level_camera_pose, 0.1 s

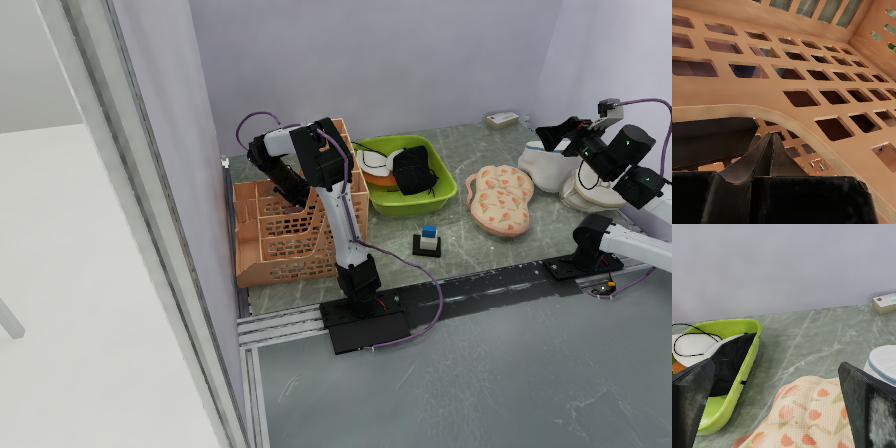R 549 622 1033, -33 -19 92, 90 23 37, 90. L -71 855 1005, 42 87 25, 70 -48 52, 0. Camera 923, 0 67 74, 100 1 0
R637656508467481592590523537090 L482714501542587525570452552000

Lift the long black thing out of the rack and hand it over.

R637656508467481593590522536090 L481717501537589527570454554000
